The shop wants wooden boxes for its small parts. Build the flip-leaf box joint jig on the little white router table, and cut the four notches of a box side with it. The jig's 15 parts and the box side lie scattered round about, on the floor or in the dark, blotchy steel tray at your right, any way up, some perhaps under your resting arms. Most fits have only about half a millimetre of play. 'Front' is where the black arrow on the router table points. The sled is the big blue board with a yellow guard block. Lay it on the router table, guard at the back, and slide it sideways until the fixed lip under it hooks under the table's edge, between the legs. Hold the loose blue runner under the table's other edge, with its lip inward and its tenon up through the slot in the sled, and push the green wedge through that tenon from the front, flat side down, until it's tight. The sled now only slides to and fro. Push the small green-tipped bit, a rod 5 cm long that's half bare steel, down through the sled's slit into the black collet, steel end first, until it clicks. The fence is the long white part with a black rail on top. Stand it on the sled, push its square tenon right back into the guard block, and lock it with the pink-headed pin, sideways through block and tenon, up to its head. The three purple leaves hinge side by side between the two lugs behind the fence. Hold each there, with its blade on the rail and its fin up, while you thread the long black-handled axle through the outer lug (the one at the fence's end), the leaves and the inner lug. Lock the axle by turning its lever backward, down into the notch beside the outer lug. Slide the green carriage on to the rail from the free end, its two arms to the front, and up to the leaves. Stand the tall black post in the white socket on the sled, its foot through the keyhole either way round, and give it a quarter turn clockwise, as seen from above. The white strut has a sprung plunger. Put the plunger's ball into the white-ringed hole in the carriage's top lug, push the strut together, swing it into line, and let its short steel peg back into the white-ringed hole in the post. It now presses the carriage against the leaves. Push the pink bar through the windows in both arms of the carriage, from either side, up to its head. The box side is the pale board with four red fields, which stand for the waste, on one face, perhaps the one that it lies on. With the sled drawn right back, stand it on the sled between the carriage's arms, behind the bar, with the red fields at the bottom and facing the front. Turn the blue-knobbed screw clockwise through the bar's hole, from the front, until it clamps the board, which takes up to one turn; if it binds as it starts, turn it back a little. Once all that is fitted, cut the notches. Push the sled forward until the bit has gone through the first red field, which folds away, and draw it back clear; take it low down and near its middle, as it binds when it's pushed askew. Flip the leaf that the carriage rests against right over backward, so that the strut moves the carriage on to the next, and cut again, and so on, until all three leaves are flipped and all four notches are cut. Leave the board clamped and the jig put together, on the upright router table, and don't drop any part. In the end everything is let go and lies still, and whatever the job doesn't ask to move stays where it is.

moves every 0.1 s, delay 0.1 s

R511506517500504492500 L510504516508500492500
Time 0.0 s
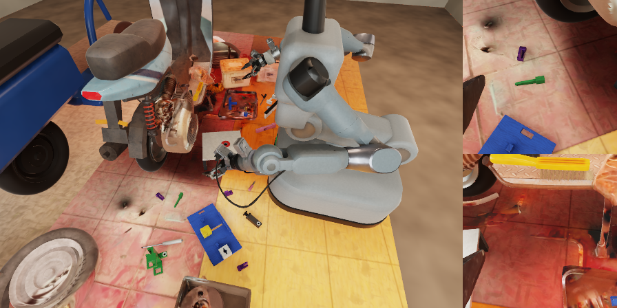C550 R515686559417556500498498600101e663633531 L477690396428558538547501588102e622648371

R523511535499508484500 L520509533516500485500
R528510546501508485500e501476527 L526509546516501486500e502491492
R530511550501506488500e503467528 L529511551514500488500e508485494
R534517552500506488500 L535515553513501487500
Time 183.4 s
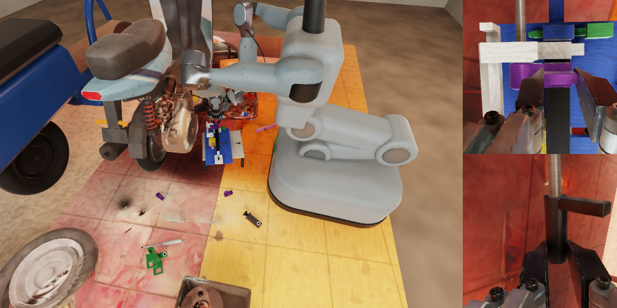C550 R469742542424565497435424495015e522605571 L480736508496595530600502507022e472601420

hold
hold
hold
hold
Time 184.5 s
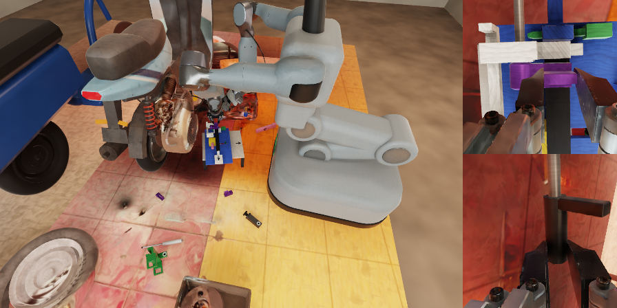C550 R468741542424565498435424495015e522605571 L480736508497595531600501507022e472601419

R500501491
R501501490
R501501489
R500500500500500500490
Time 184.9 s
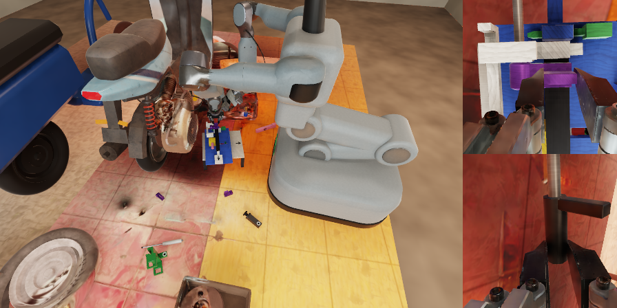C550 R468741542424565499435424495015e522606571 L480736508497595531600501507022e472601419

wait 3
R501501501
R502502503498499499490
R502502503
R501501502
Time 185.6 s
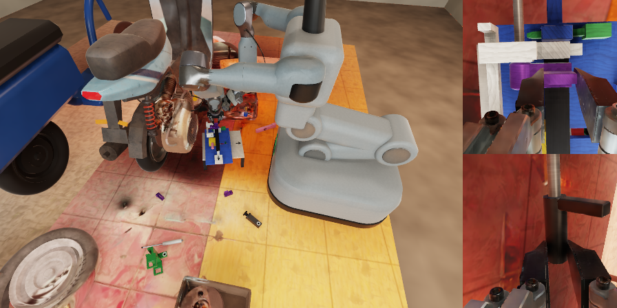C550 R468741542424565497435424496015e522605571 L480736508497595532600501507022e472601419

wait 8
R500500499
R500500498
R500500496
R500500495
R501500494
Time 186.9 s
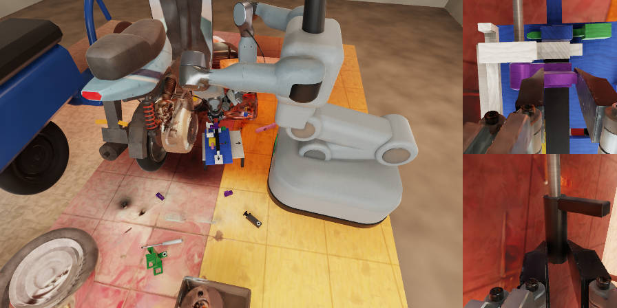C550 R468741542424565497435424495015e522605571 L480736508497595532600500507022e472601419

R501500493
R501500492
R501500491
R501500490
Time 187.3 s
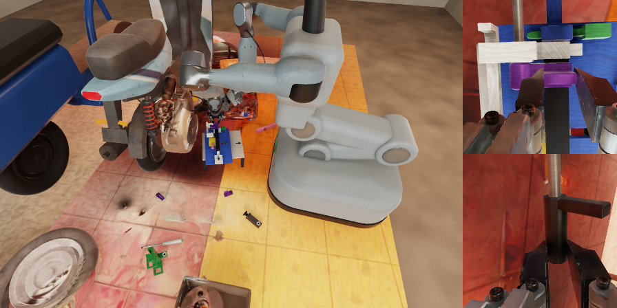C550 R468742542424565498435424495014e522605571 L480736508497595532600501507022e472601419

R501500489
R501500488
R501500487
R500500500500500500490
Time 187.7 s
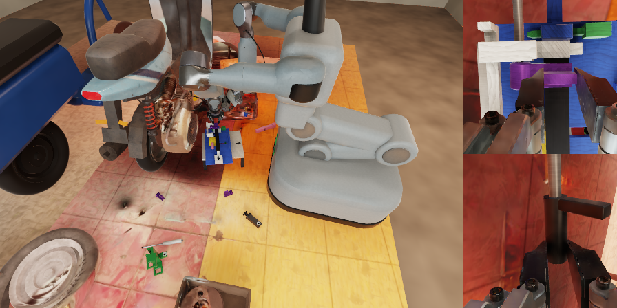C550 R468742541424565499435424495015e522606571 L480736508497595531600501507022e472601419

R500500500
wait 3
R500500497
R501500495
R501500494
R501500492
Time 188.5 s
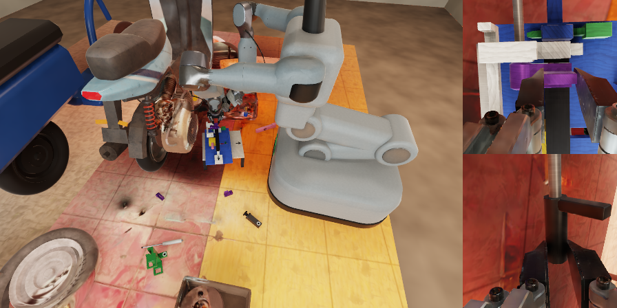C550 R468742541424565500435424495015e521606570 L480736508497595531600501507022e472601419

R501500490
R501500489
R502500489
R502500489
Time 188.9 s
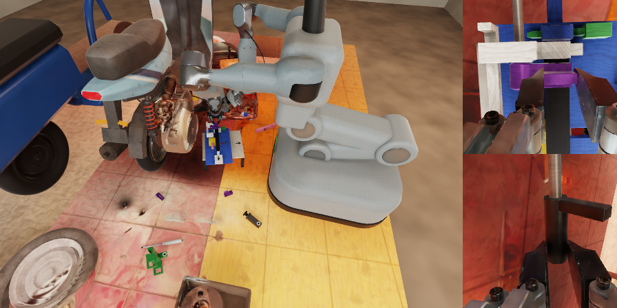C550 R468742541424565501435424494015e521606570 L480736508497595531600501507022e472601419

R502500490
R502500490
R502500490
R502500490
R502500490
R502500490
R502500492
R502500494
R502500496497498500490
R502500498497498500490
R501500500
R501500502
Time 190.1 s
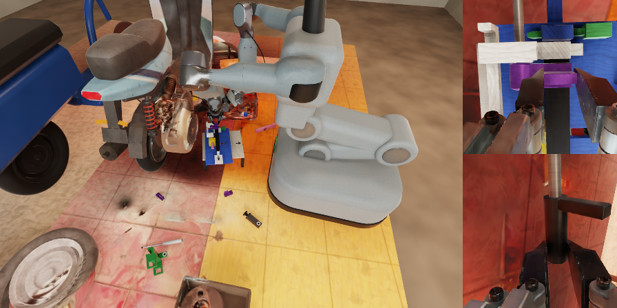C550 R468742541424565498435424495015e522606571 L480736508497595531600501507022e472601419

R501499504
R500499506
R500500506
R500500505
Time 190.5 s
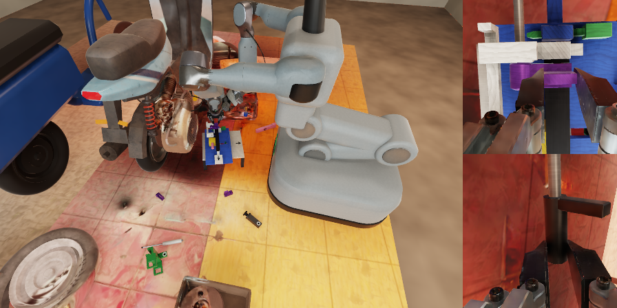C550 R468742541424565496435424496015e522605571 L480736508497595532600501507022e472601419

R500500505
R500500505
R500500505
R500500505
R500500505
hold
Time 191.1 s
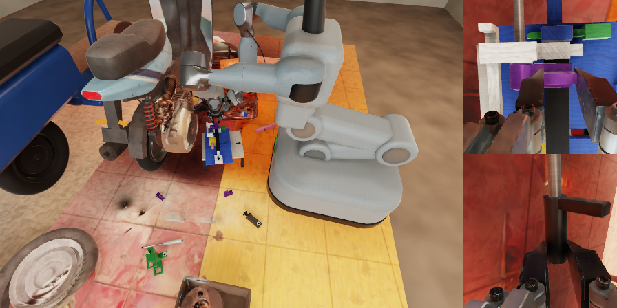C550 R469742543424565497435424495015e522605571 L480736508497595532600501507022e472601419

R499500498
R499500498
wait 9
R500499498
R500499497
R501500496
R501500495
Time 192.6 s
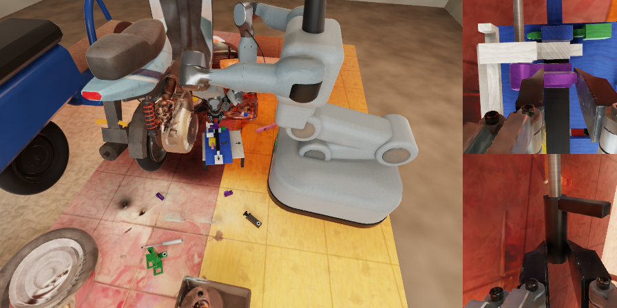C550 R468742542424565498435424495015e522605571 L480736508497595532600501507022e472601419

R501500495
R501500494
R501499493
R501499492
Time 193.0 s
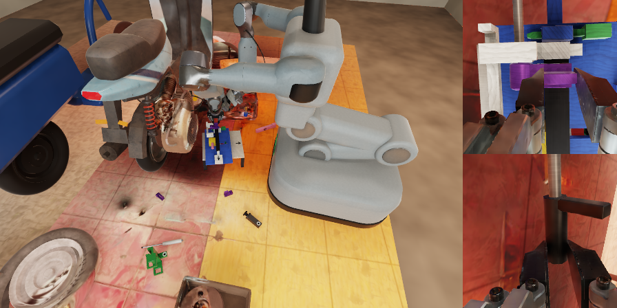C550 R468742542424565498435424495015e522606571 L480736508497595532600501507022e472601419

R502499491
R502500490
R502500489
R502500489
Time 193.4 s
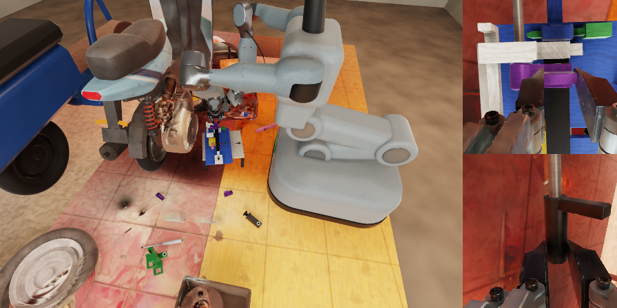C550 R468742541424565499435424495015e522606571 L480736508497595531600501507022e472601419

R502500491
R502500491
R502500491
R502499492
R502499492
R502500492
R502500492
R502499492
R502500491
R501501491500500500490
R501500491
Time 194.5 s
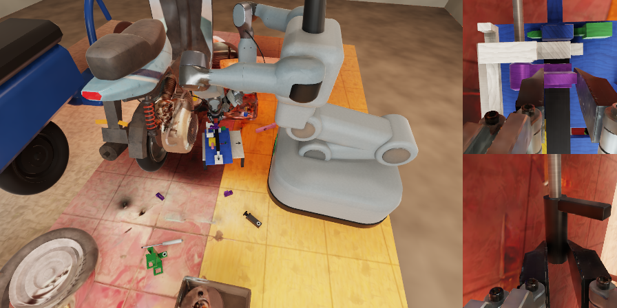C550 R468742541424565500435424495015e521606570 L480736508497595531600501507022e472601419

R502500491
R502500491
R502500491
R502500491
R502500491
R502500491
R502500491
R502500494
R503499496
R503499498497498500490
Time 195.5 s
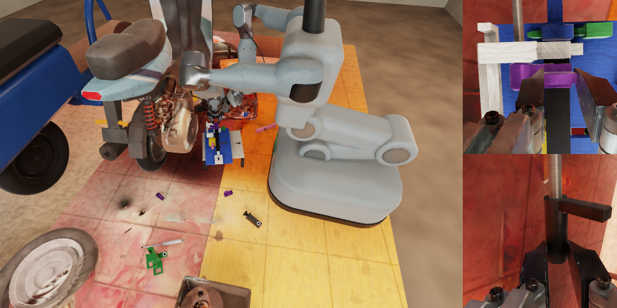C550 R468742540424565500436424494015e521607570 L480736508497595531600501507022e472601419

R503500500497499499490
R502500502
R501499504
R501499506
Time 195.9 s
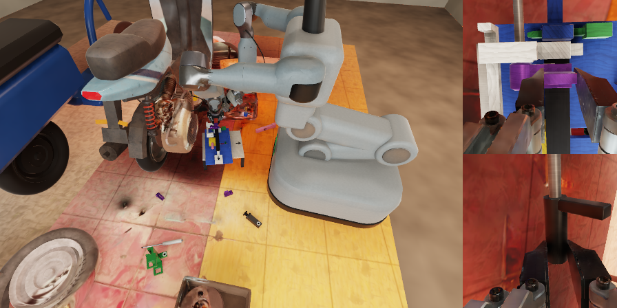C550 R468742540424565498435424496015e522606571 L480736508497595531600501507022e472601419

R501499508499499501490
R500499507
R500499507
R500499507
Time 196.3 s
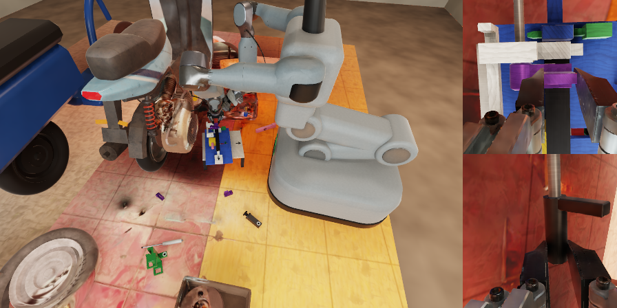C550 R469742541424565495435424496014e522606571 L480736508497595532600501507022e472601419

R500499507
R500499507
R500499507
R500500506
R500500506
R500500506 L500500500501500498490
R500500506 L500500500503499498490
R500500506 L500500500503499499490
R500500505
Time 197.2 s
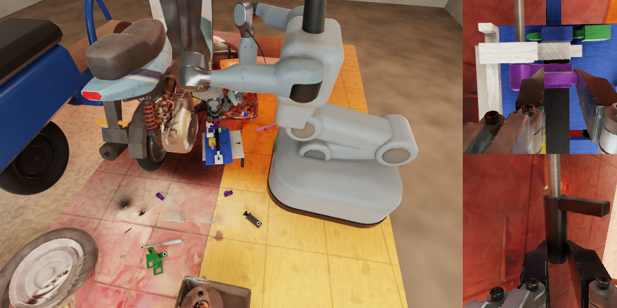C550 R469742542424565496436424496014e523606572 L480735508499594534600499508022e472601418

hold
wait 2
R500500497
R500500496
R500500495
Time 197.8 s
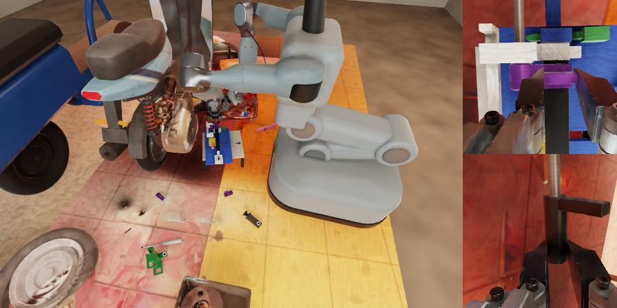C550 R468742543424564497436424496014e523606572 L480735508499594534600499508022e472601417

R500500493
R500500492
R500500491
R500500492
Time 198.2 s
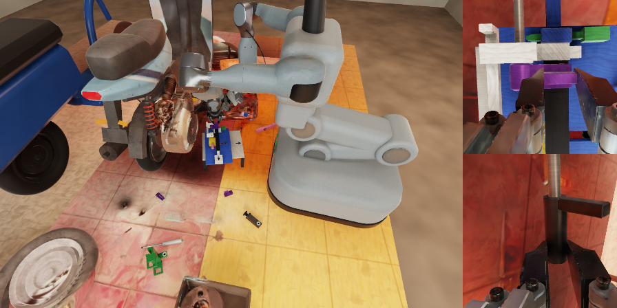C550 R468742542424565497436424495014e522606571 L480735508499594534600499508022e472601417

R500500491
R501499489
R501499486
R501500486
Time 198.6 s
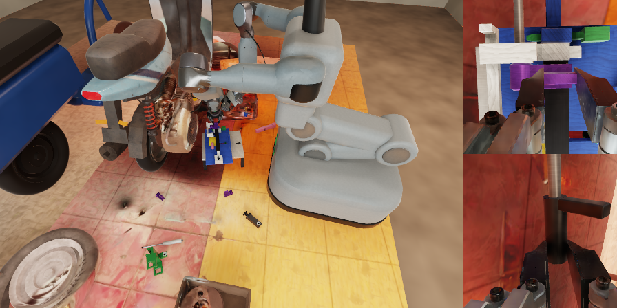C550 R468741542424565499436424495014e522606571 L480735508499594534600499508022e472602417

R501500487
R500500500500500500490
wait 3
R501500500499499500490
R501500502498499499490
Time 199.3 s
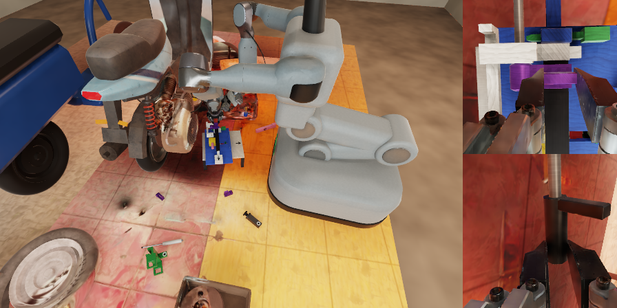C550 R468741542423564498436423495015e522606571 L480735508499594535600498508022e472602417

R501500502
hold
hold
hold
